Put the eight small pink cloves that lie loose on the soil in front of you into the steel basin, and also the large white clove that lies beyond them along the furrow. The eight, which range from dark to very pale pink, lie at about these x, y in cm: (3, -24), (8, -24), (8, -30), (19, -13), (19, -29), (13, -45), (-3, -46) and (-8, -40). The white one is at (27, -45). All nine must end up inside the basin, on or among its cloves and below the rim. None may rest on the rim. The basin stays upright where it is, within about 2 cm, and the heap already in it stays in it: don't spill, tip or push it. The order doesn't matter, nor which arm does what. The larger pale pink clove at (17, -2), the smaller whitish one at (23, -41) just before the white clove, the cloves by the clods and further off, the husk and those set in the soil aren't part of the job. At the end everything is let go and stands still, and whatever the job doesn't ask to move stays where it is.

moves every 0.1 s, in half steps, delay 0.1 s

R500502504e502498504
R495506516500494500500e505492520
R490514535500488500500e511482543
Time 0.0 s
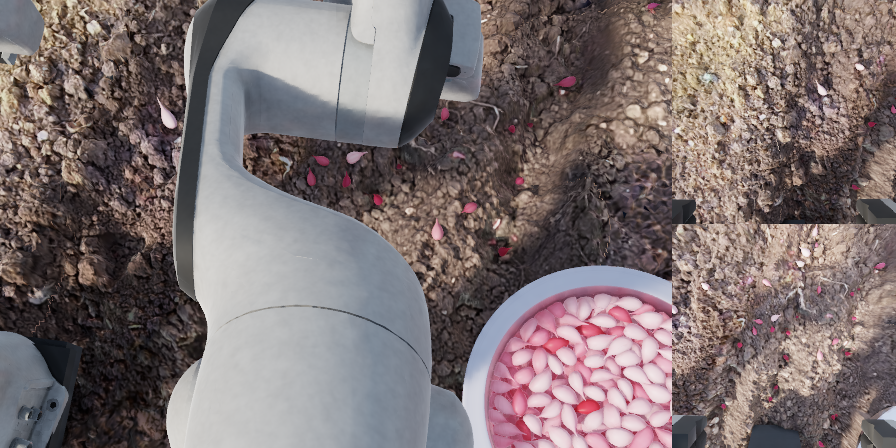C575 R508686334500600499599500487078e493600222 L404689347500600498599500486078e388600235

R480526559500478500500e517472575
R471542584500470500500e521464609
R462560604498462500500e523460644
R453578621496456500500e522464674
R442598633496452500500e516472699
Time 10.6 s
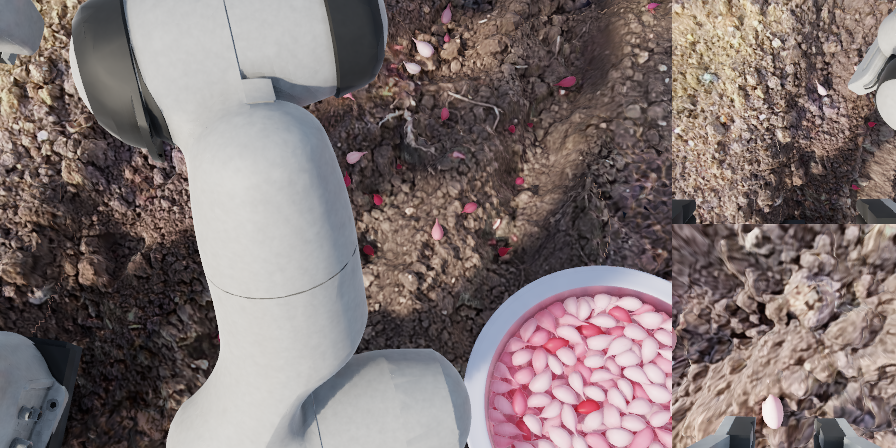C575 R461769382497600498564503576030e481628317 L404689347500600498599500486078e388600235

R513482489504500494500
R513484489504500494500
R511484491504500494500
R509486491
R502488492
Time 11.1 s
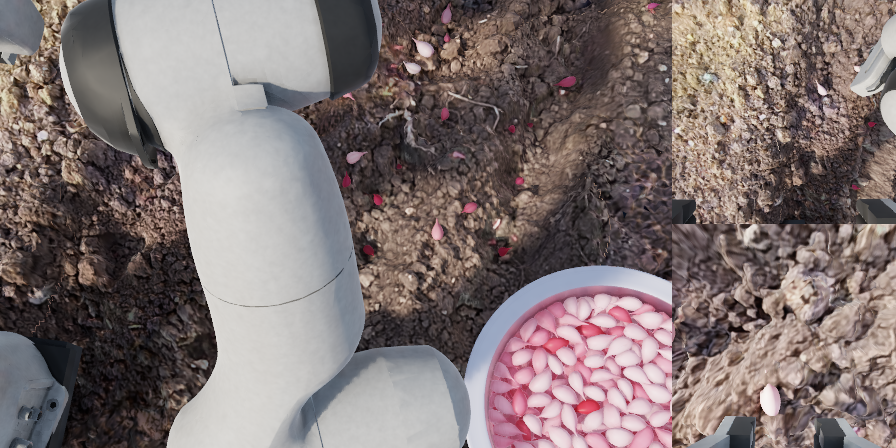C575 R463768381500600500565500576030e480626316 L404689347500600498599500486078e388600235

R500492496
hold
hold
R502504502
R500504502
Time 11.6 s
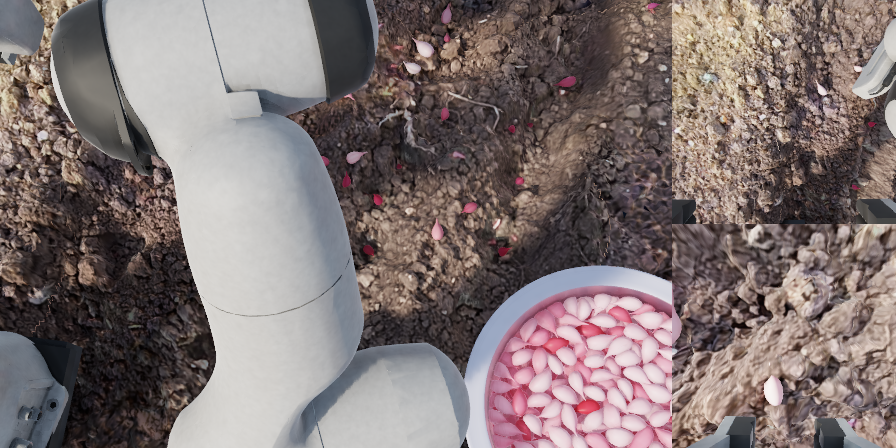C575 R463766380500600501565499576030e480624314 L404689347500600498599500486078e388600235

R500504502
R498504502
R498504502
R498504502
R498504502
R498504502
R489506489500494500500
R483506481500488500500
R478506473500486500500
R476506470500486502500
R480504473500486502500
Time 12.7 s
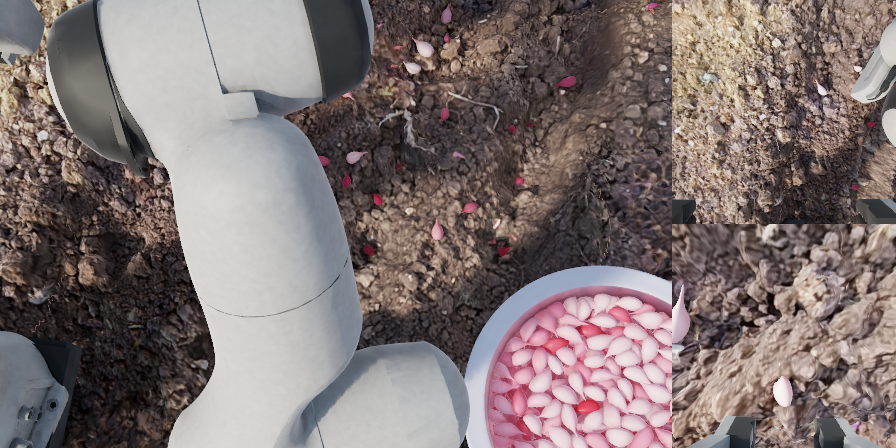C575 R461767378501600501561499579030e479624314 L404689347500600498599500486078e388600235

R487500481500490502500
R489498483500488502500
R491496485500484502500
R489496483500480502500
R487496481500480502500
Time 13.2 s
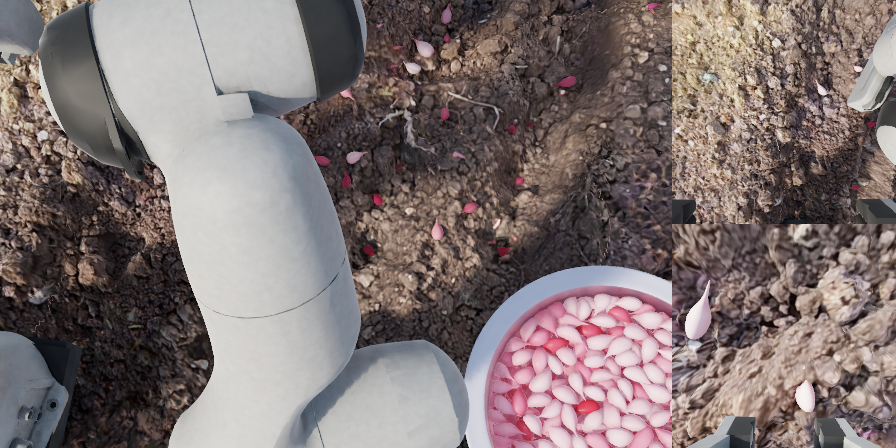C575 R459768375501600501555499583030e478624314 L404689347500600498599500486078e388600235

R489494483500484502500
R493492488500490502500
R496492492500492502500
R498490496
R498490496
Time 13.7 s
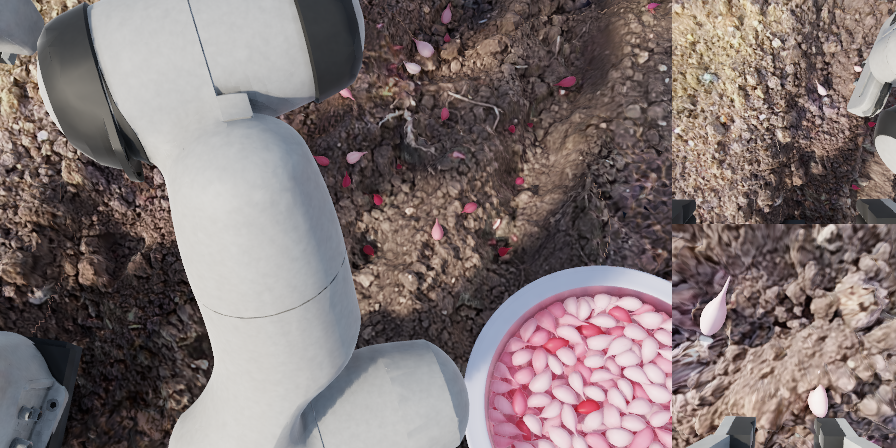C575 R457769373501600501551499586030e478624314 L404689347500600498599500486078e388600235

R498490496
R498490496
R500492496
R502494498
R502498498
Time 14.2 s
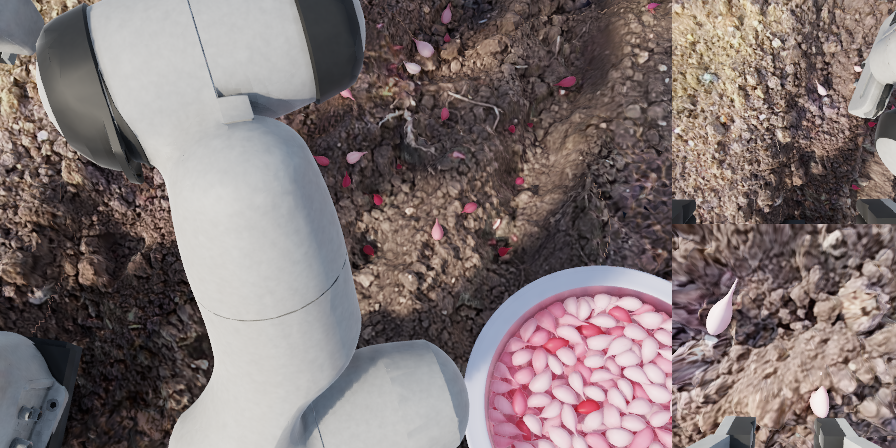C575 R457768373500600501549499587030e478624313 L404689347500600498599500486078e388600235

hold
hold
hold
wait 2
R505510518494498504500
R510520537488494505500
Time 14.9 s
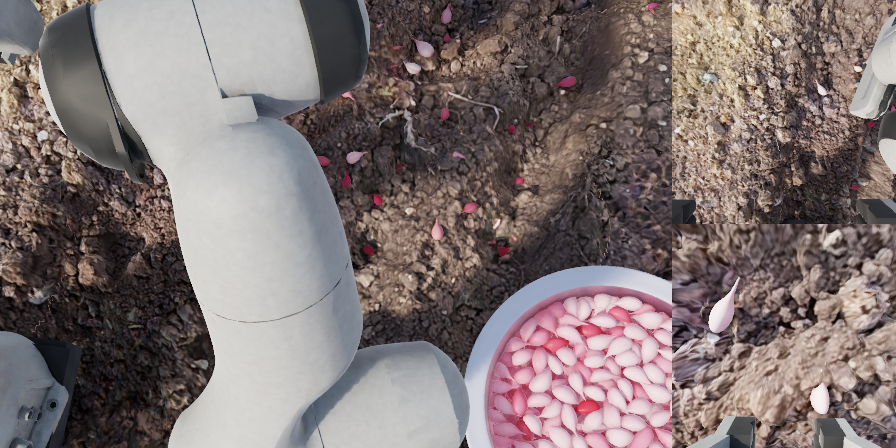C575 R457767373500600501549500587030e480624314 L404689347500600498599500486078e388600235

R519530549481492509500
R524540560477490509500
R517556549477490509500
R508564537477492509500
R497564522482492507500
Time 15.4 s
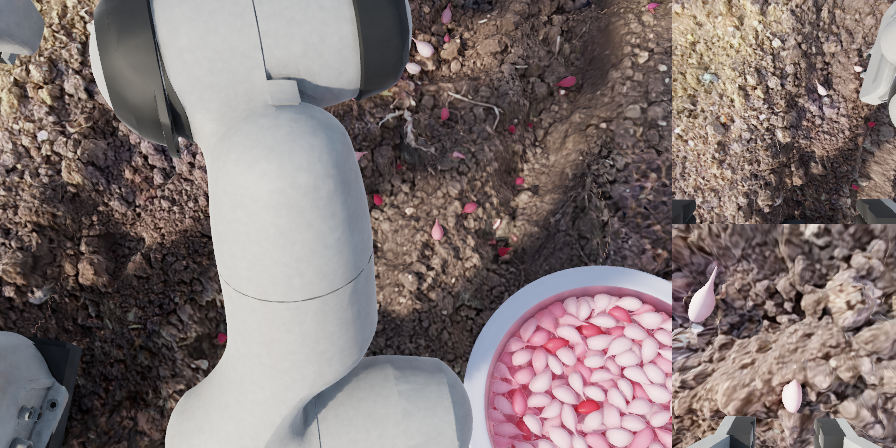C575 R462771379495599491543511590030e486628318 L404689347500600498599500486078e388600235

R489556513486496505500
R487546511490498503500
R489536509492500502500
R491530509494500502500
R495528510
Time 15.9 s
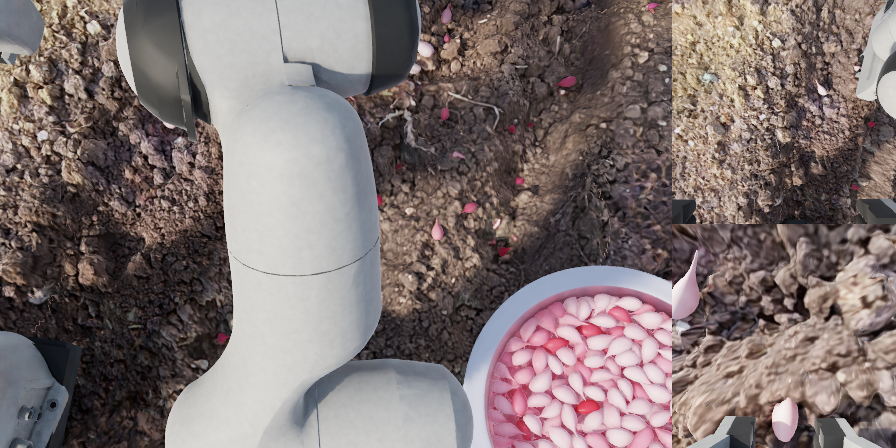C575 R461777379493599487541515590030e488633322 L404689347500600498599500486078e388600235

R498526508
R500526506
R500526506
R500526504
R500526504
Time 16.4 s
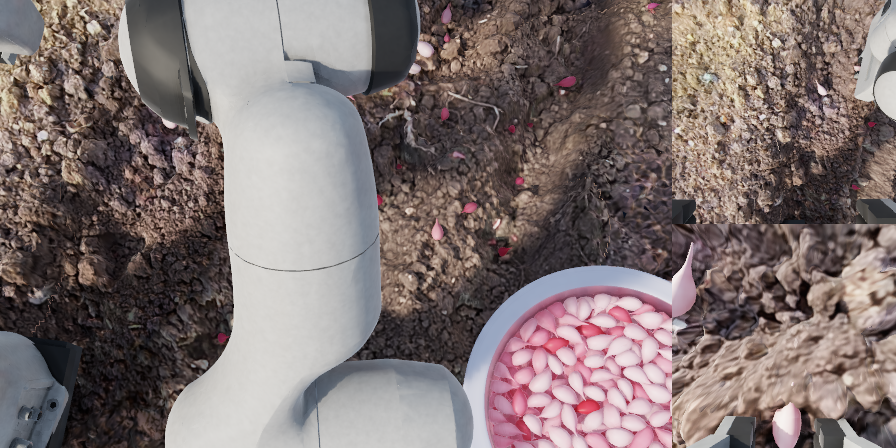C575 R462779379493599486541516590030e488635323 L404689347500600498599500486078e388600235

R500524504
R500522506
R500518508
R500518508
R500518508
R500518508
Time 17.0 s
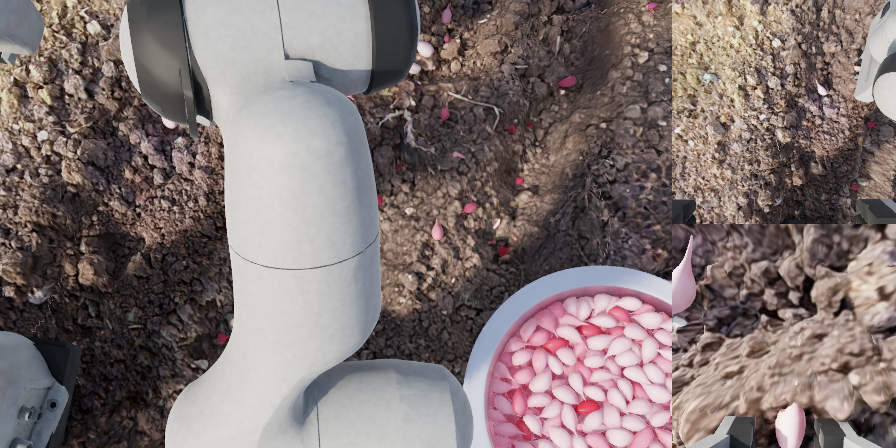C575 R462779378493599485541516590030e488635323 L404689347500600498599500486078e388600235

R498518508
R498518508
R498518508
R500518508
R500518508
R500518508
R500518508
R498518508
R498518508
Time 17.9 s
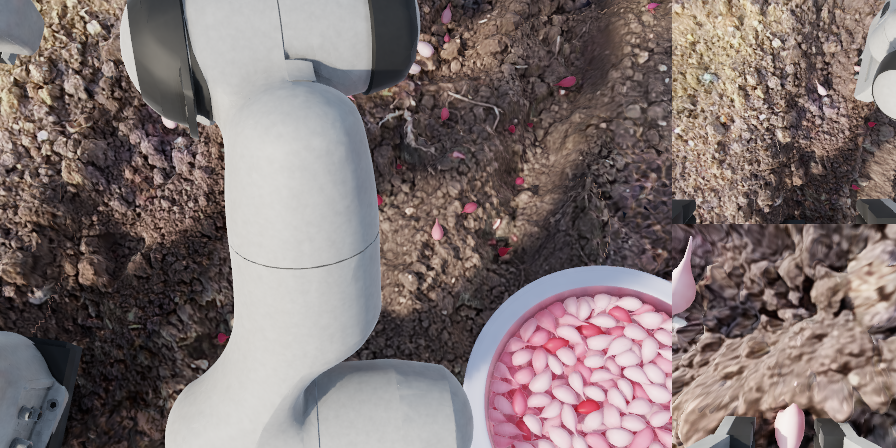C575 R462779378493599485541517590030e488635323 L404689347500600498599500486078e388600235

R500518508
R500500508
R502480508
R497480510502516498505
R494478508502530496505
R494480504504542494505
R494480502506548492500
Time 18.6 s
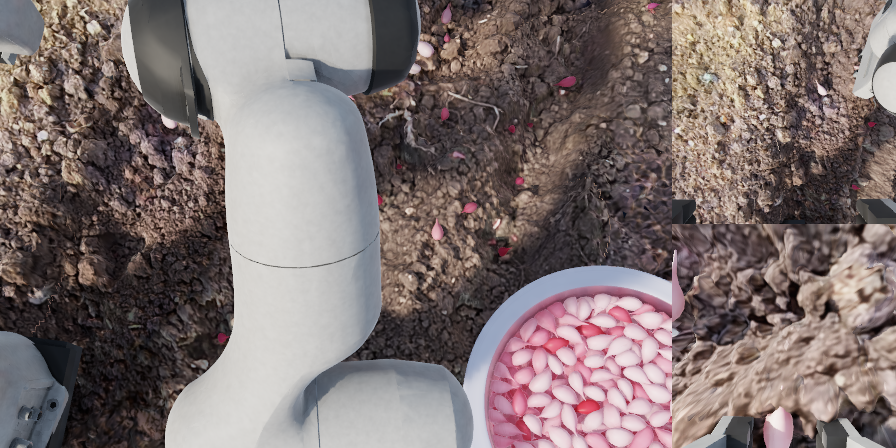C575 R461779380491599486550517585032e488635323 L404689347500600498599500486078e388600235

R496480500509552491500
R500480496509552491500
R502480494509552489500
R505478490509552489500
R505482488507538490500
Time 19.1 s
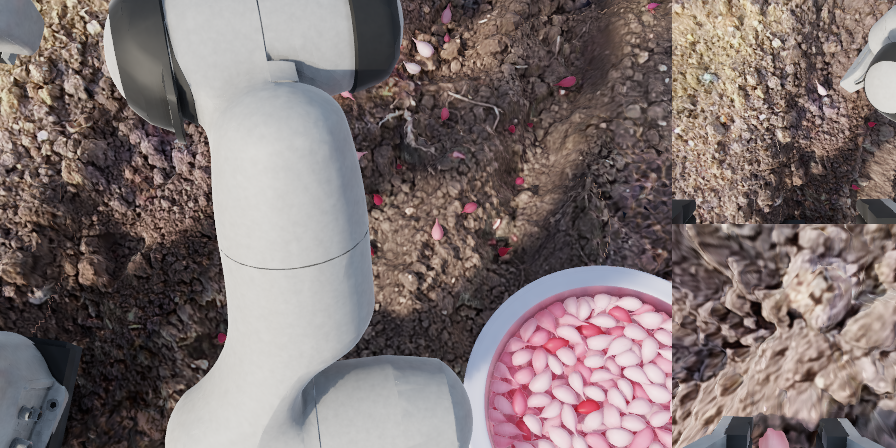C575 R460779382490599491572513568032e485636323 L404689347500600498599500486078e388600235

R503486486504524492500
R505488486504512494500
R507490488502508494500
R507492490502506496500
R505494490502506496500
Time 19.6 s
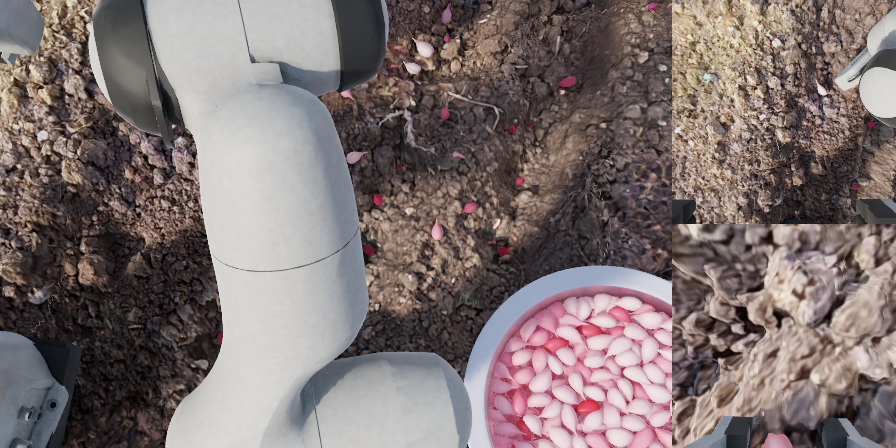C575 R460780382491599494580511559032e482636323 L404689347500600498599500486078e388600235

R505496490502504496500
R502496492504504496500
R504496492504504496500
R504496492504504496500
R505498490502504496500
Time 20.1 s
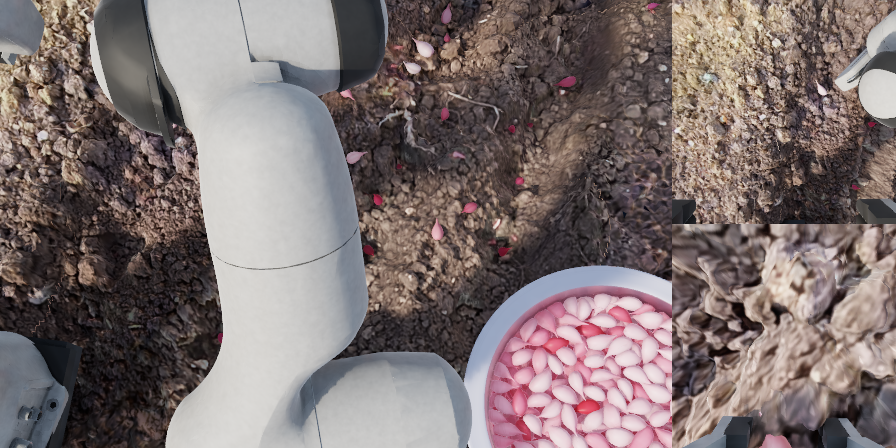C575 R461781382491599494580511559032e482636323 L404689347500600498599500486078e388600235

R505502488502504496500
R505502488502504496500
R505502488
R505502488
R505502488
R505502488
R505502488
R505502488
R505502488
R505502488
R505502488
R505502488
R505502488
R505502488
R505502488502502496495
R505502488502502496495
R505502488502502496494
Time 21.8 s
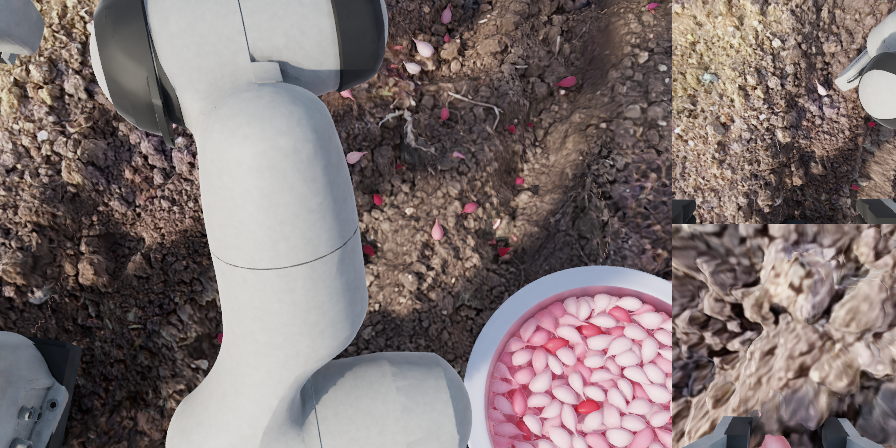C575 R460781381491599494580510559023e482636323 L404689347500600498599500486078e388600235

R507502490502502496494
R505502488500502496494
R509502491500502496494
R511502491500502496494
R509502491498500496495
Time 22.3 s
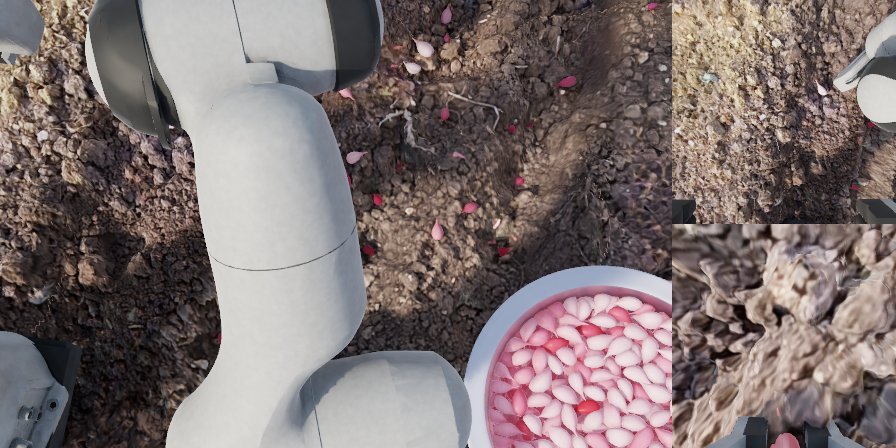C575 R460781381492600496581509558015e481636323 L404689347500600498599500486078e388600235

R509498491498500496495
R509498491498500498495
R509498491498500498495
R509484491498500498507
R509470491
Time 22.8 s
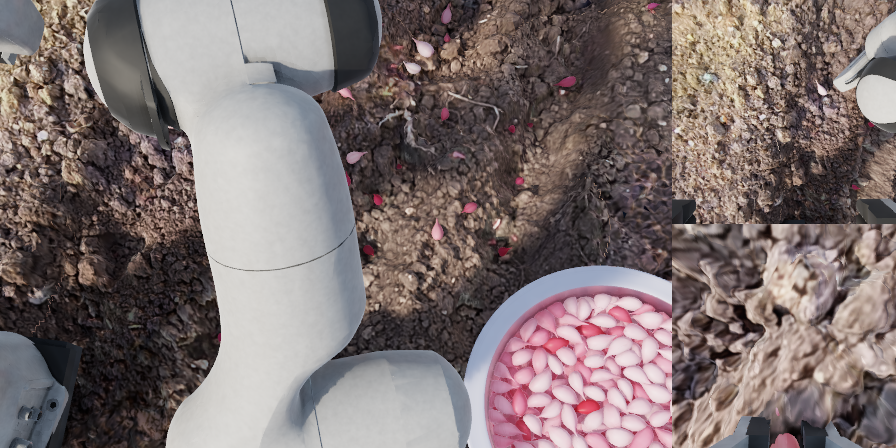C575 R460781381492600496581509558015e481636323 L404689347500600498599500486078e388600235

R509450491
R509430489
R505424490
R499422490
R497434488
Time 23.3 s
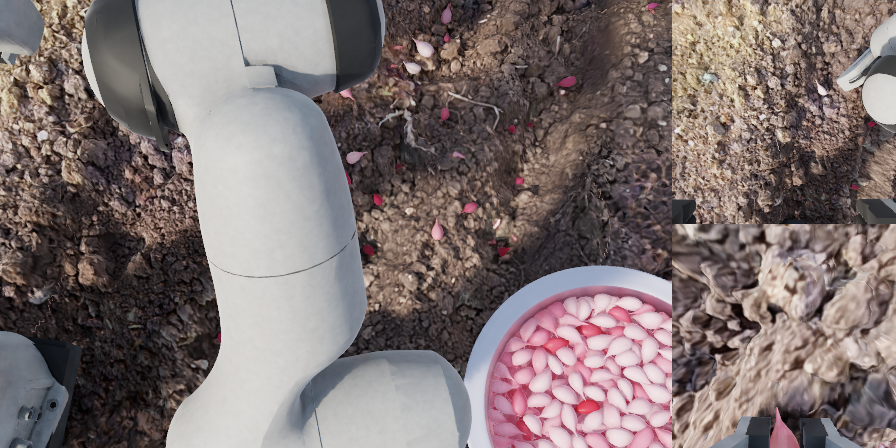C575 R461777382492600497581508558015e482633321 L404689347500600498599500486078e388600235

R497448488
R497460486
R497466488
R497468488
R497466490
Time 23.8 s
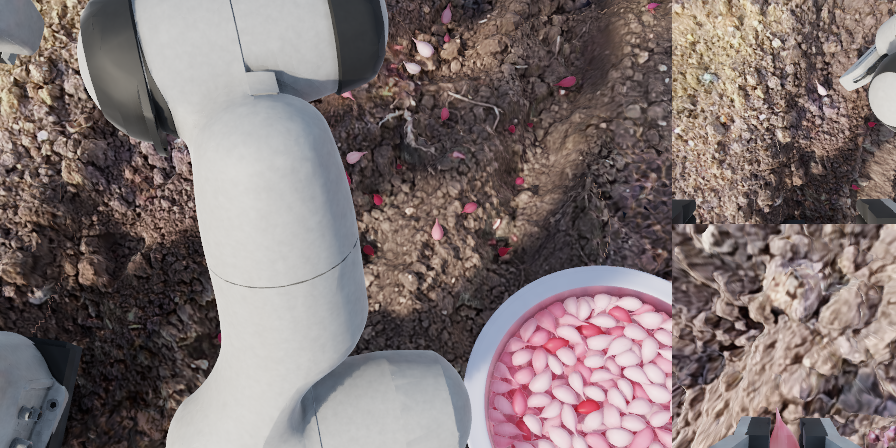C575 R461774381492600496581508558015e482630319 L404689347500600498599500486078e388600235

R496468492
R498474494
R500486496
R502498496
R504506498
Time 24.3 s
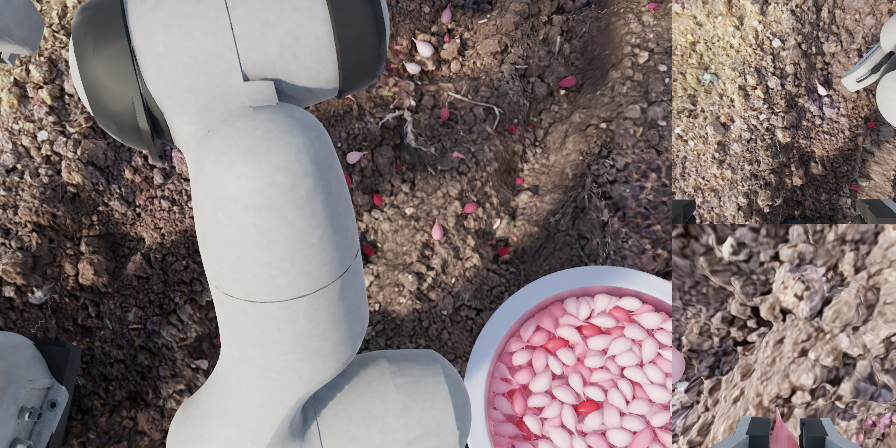C575 R461769380493600495581509558015e482627317 L404689347500600498599500486078e388600235

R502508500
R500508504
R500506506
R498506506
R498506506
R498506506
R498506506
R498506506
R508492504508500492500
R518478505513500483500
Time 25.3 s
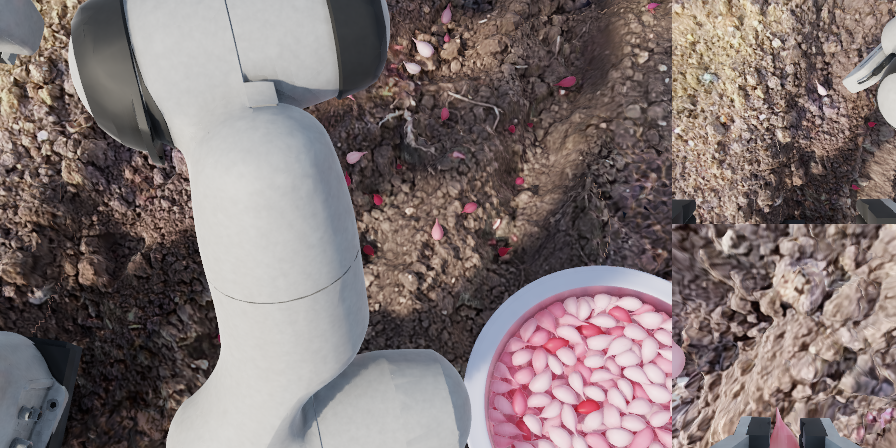C575 R461770379493600495581509558014e482626316 L404689347500600498599500486078e388600235

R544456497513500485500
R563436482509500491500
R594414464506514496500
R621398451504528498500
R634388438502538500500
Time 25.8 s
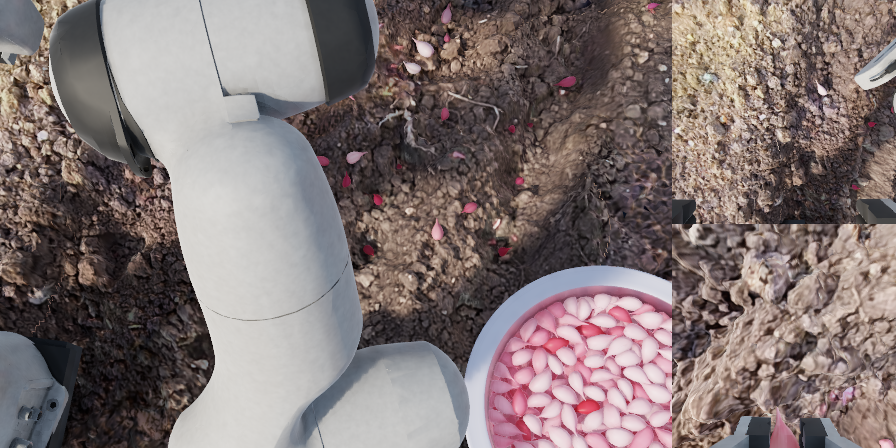C575 R473763380501600499584499554014e482621312 L404689347500600498599500486078e388600235

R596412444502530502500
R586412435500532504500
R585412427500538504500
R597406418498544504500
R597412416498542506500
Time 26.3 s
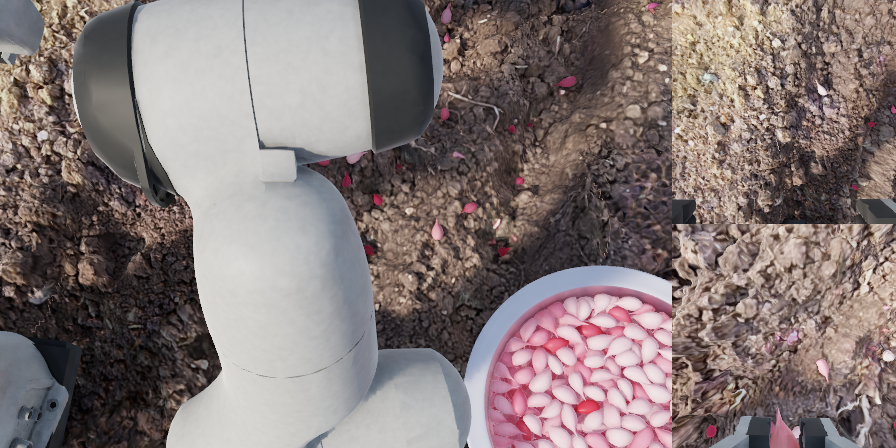C575 R493749373503600501594497535014e490610301 L404689347500600498599500486078e388600235

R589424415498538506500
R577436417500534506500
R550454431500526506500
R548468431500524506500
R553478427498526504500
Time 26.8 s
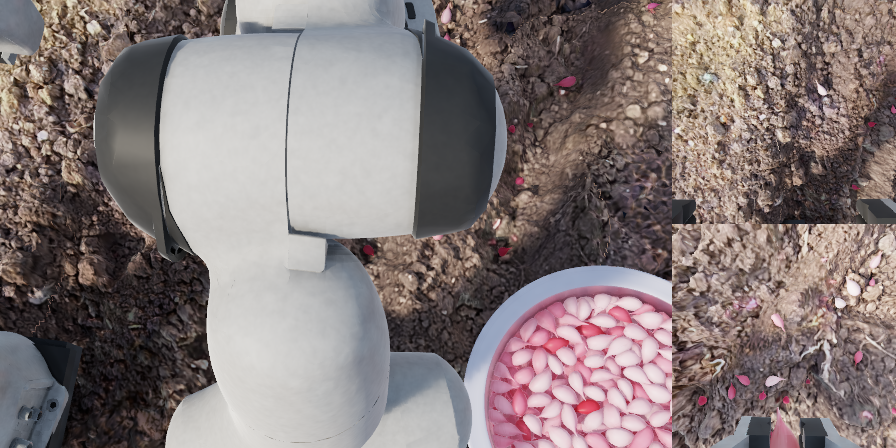C575 R508740364502600501599498517014e495602290 L404689347500600498599500486078e388600235

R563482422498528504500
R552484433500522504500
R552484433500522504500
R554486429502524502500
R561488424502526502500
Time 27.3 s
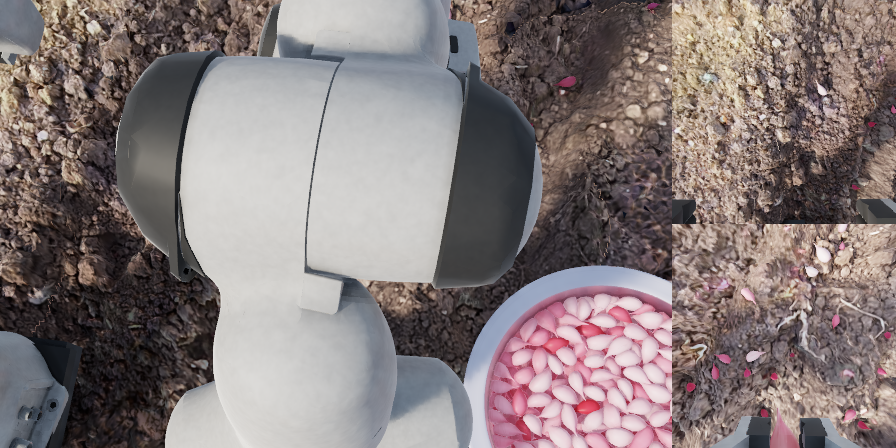C575 R520739353501600499600499500014e500600284 L404689347500600498599500486078e388600235

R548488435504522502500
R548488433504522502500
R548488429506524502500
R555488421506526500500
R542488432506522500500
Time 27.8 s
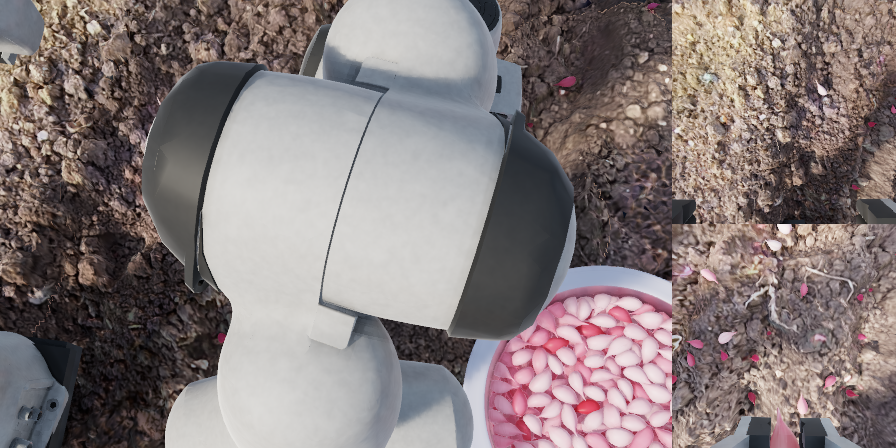C575 R532739343501600498599499485014e503598279 L404689347500600498599500486078e388600235

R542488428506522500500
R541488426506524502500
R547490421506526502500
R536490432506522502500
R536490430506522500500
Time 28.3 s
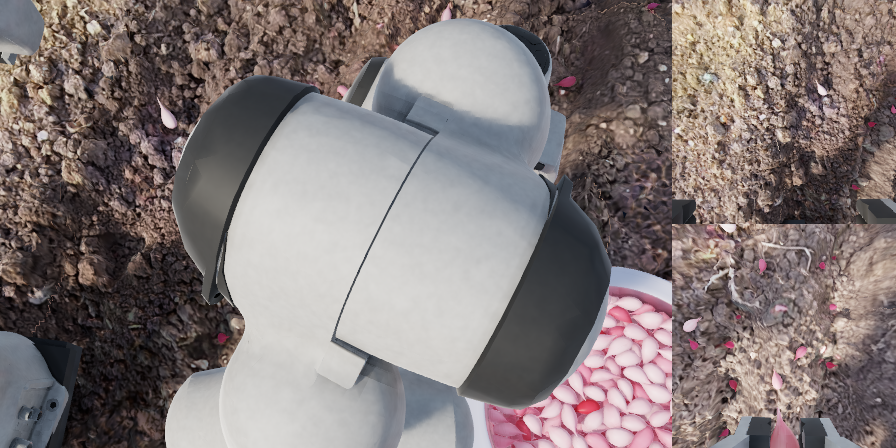C575 R543739331500600498595499470014e507597274 L404689347500600498599500486078e388600235

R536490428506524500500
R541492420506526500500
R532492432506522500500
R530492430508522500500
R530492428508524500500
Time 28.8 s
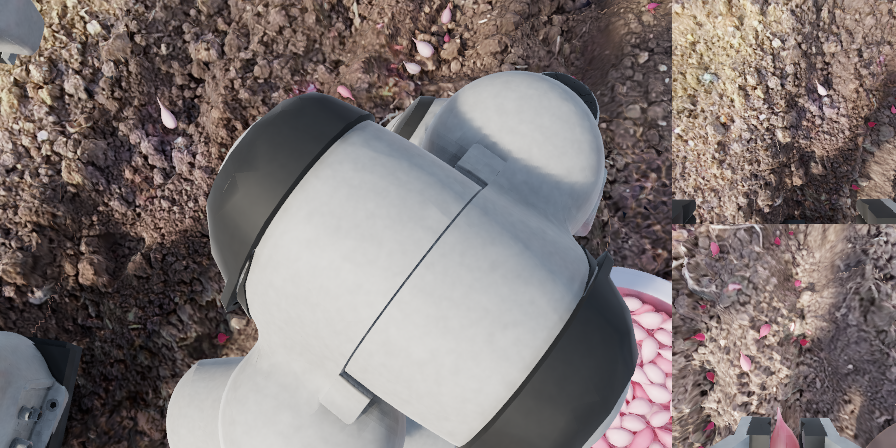C575 R552739319501600497590498457014e510596268 L404689347500600498599500486078e388600235

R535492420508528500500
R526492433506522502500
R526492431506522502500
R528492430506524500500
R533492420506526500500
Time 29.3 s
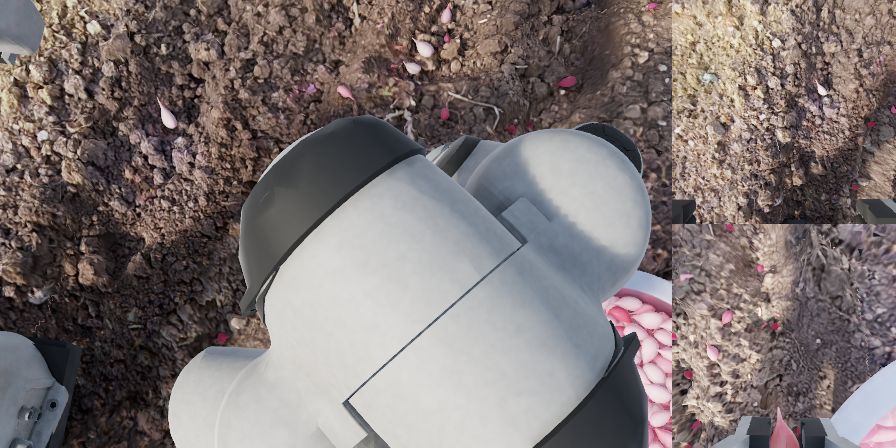C575 R560739306500600497583498444014e512596263 L404689347500600498599500486078e388600235

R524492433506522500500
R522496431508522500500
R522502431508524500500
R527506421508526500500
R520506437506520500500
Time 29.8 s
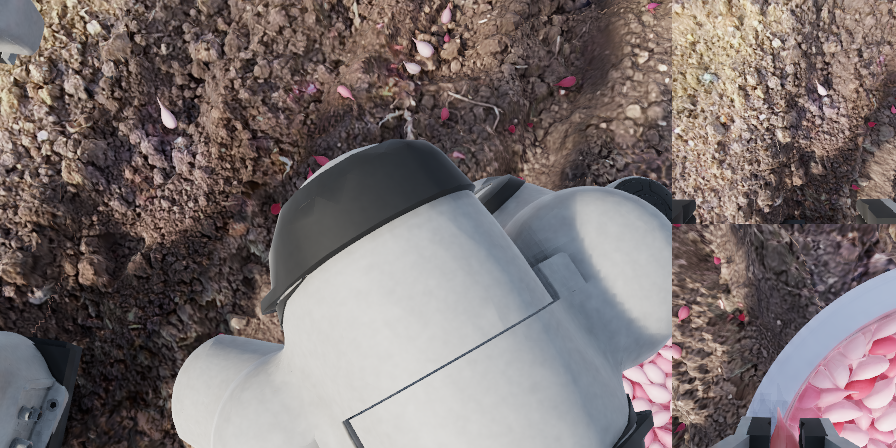C575 R568739293500600498573498431014e514596260 L404689347500600498599500486078e388600235

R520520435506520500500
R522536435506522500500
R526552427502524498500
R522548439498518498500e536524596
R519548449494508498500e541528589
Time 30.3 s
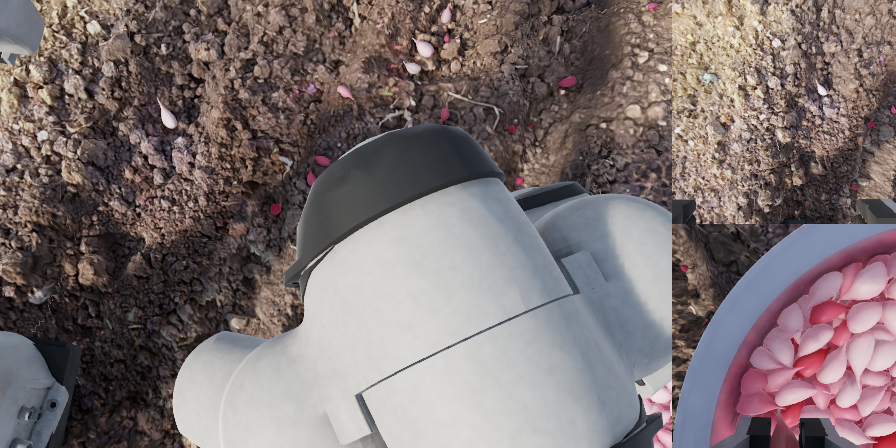C575 R572742283499600503562503422014e516597263 L404689347500600498599500486078e388600235

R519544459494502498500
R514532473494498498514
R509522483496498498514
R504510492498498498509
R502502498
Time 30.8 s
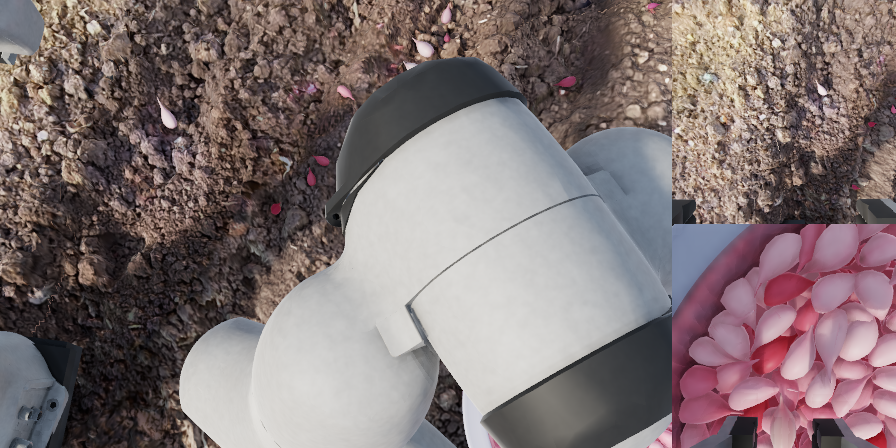C575 R575748277499600500560501420028e521600273 L404689347500600498599500486078e388600235

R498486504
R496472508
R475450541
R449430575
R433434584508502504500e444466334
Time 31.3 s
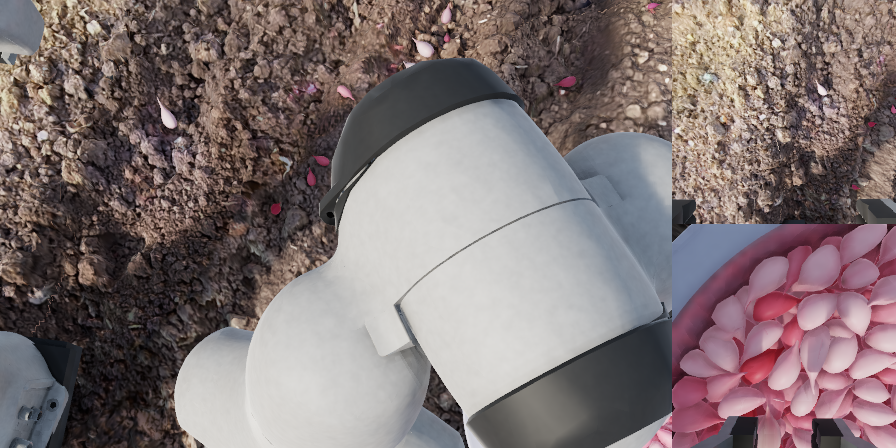C575 R578744279502600495561495421027e519599269 L404689347500600498599500486078e388600235

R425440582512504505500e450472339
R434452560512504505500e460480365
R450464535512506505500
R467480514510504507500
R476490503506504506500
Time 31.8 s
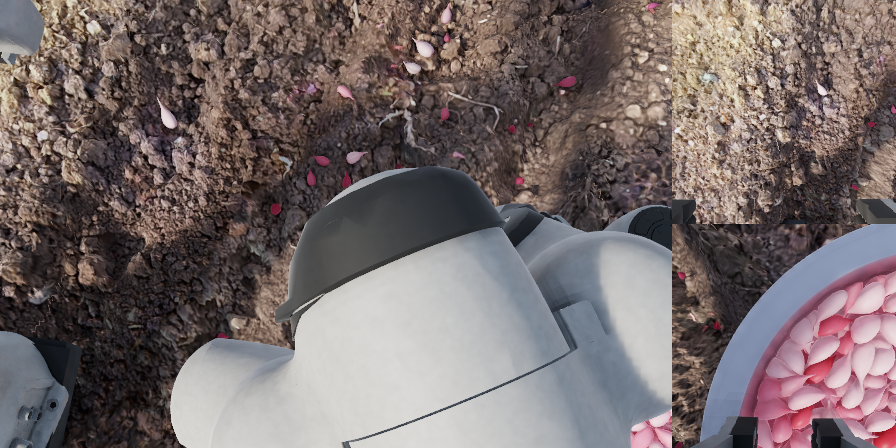C575 R571737289502600498561498421027e514595255 L404689347500600498599500486078e388600235

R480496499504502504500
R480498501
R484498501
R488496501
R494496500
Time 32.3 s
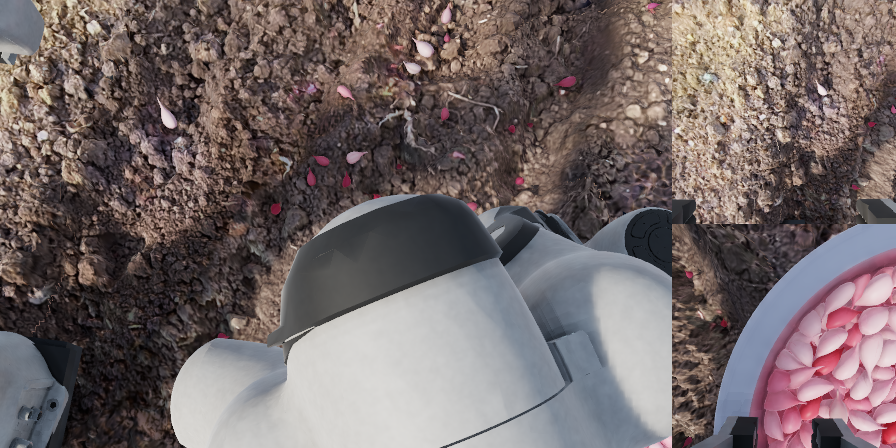C575 R569737289500600499560499420027e513595251 L404689347500600498599500486078e388600235

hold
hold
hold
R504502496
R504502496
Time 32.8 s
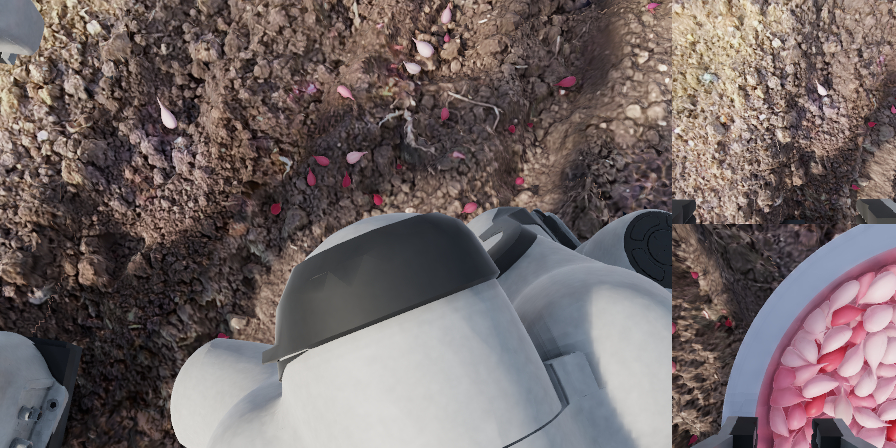C575 R568737289500600501560500420027e513595252 L404689347500600498599500486078e388600235

R502502498
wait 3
R504502508498496498500e503500516
R506506536494484494500e507502549
R503514582491466487500e510506597
R490530638487446481500e513516653
R461558688485428479500e507532709
R410596723487414481500e495558750
R424588670489434487500e491554708
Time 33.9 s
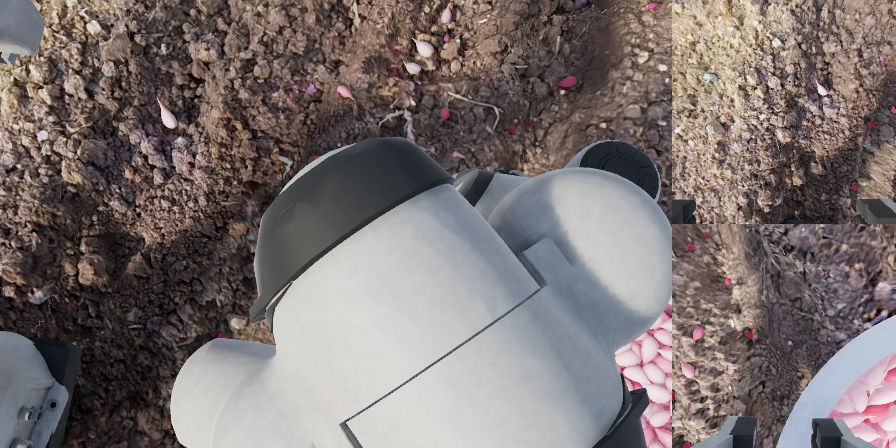C575 R562739313509600499582492443027e511597267 L404689347500600498599500486078e388600235

R377618671491430491500e471578717
R326640664492424498500e451598711
R360614624496440498500e458584662
R307634613498438506500e440600661
R272644586499438512500e429612650
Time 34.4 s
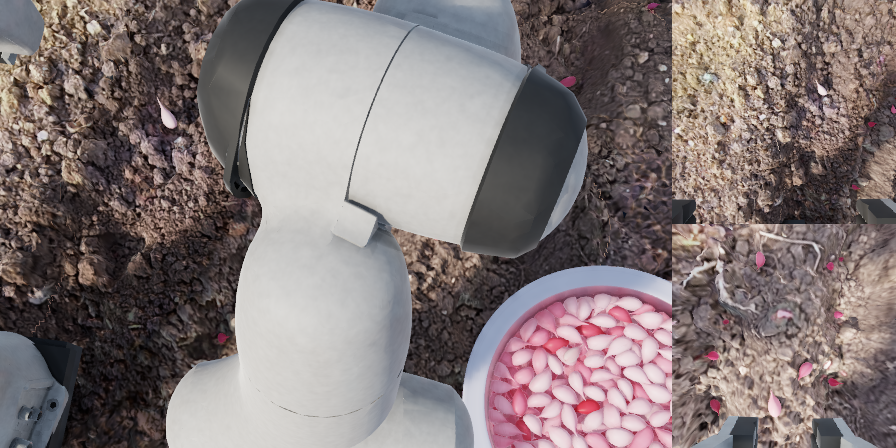C575 R532757340510599498598489484027e505608297 L404689347500600498599500486078e388600235

R324612561501454510500e443592613
R309614541501456512500e436596602
R328602520501464512500e443590585
R359582511503472512500e454576565
R411558509504482508500e469556546
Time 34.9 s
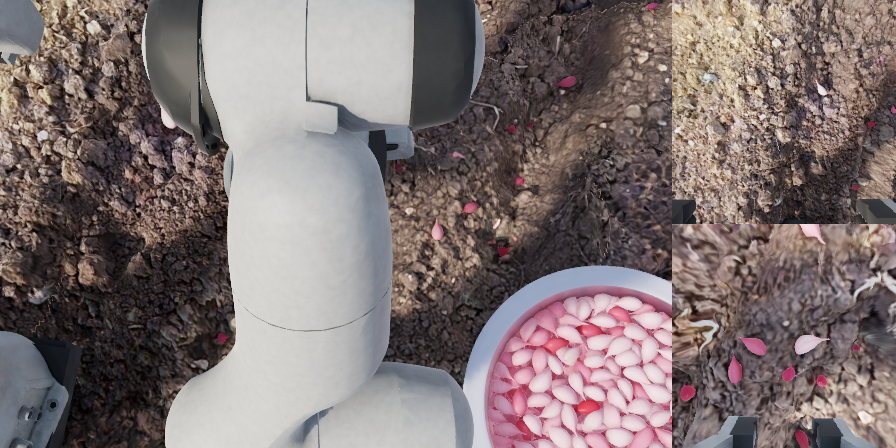C575 R496775346502600498599499513027e496621313 L404689347500600498599500486078e388600235

R459536510504494504500
R489522513
R497512514
R497510512
R496510508
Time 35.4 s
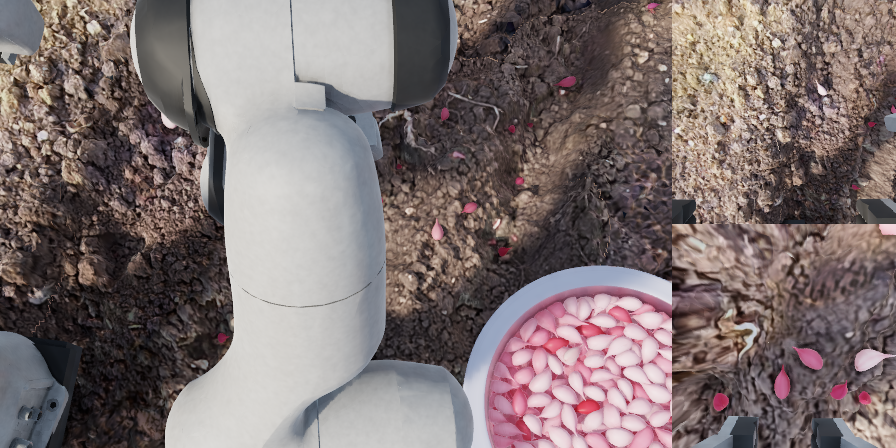C575 R491778346500600499599500515027e493625317 L404689347500600498599500486078e388600235

R496512506
R494510502
R494508502
R496504502
hold
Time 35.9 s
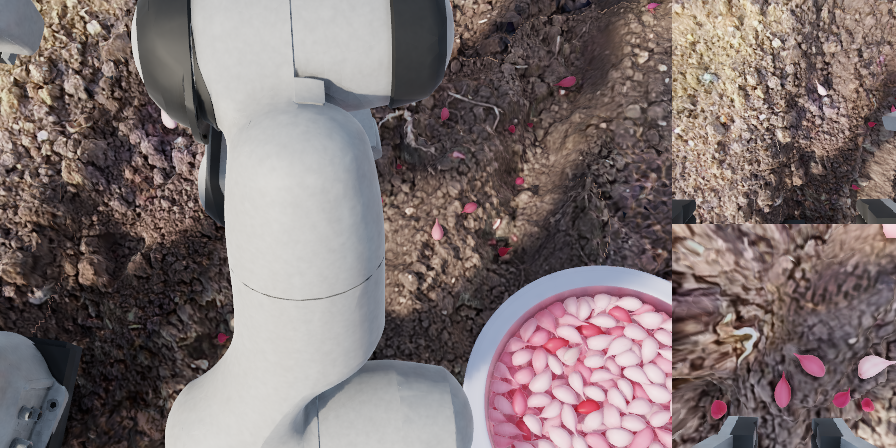C575 R491780347500600500599500516027e493627318 L404689347500600498599500486078e388600235

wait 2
R500496498
R500496498
R500496498
R500496498
R500496498
R500496498
R500514502501500490500
R500532506503500480500
R500548506504500472500
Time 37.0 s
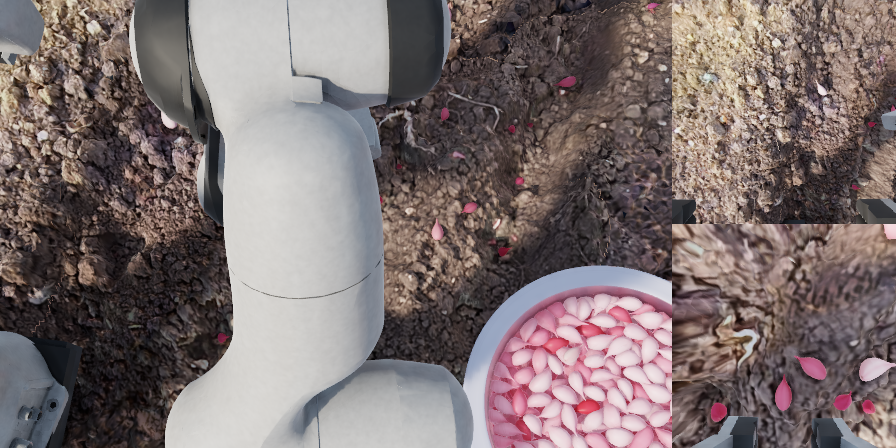C575 R491780347502600500599498516027e488628319 L404689347500600498599500486078e388600235

R498558506504500470500
R500560506506500474500
R506552508505502482500
R513542511505502488500
R517534511502504492500
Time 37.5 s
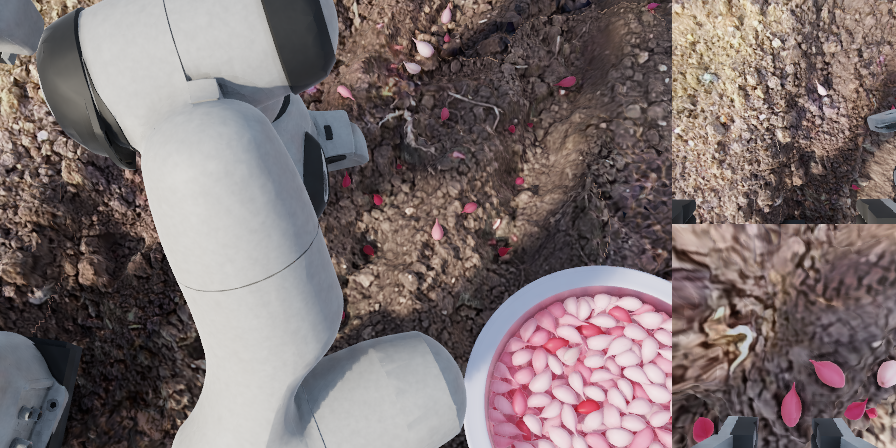C575 R489788346515599502597485517027e473635320 L404689347500600498599500486078e388600235

R517526513502504496500
R511522511
R508522508
R506522504
R506522502
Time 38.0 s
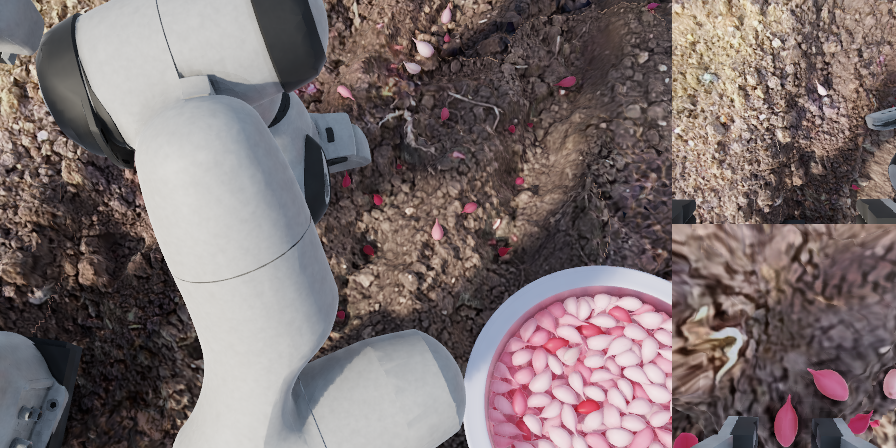C575 R490790347516599502597484517027e471639321 L404689347500600498599500486078e388600235

R506522500
R504522498
R502520500
R502516500
R500514502
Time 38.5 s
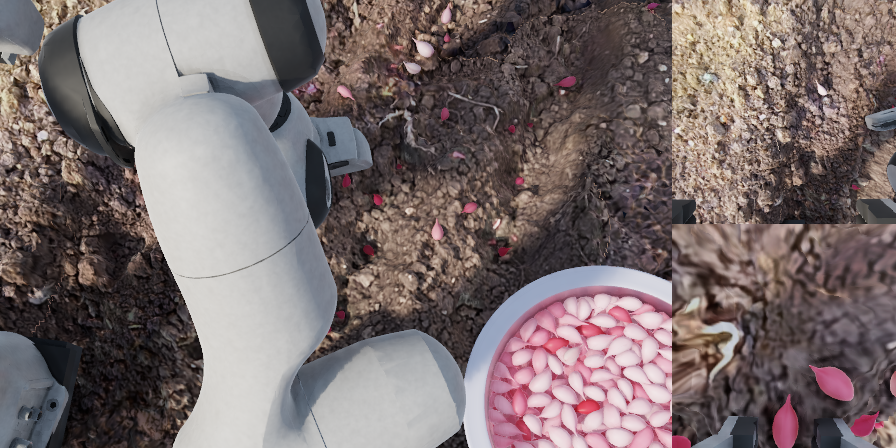C575 R491792346517599502597483517027e471640322 L404689347500600498599500486078e388600235

R500512504
R500510504
R500510504
R500510502
R500508502
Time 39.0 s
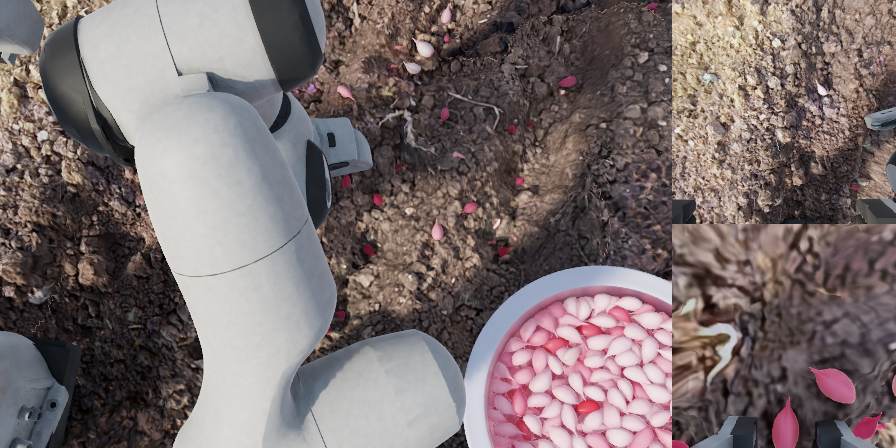C575 R491793347517599503597483516027e471641322 L404689347500600498599500486078e388600235

R500506502
R500506502
R500506502
R500506502
R500506502
R500506502
R500506502
R500506502
R500506502
R500506502500500500495
R500506502500500500495
R502506502500500498494
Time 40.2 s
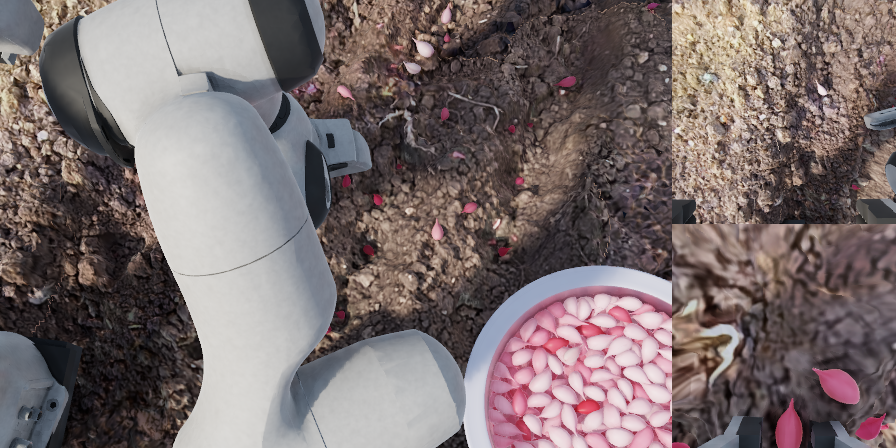C575 R490793346517599503597483515018e471641322 L404689347500600498599500486078e388600235

R506506502500500498494
R506506502500498498495
R508504502500498498495
R508498500500498498495
R508498500500498498495
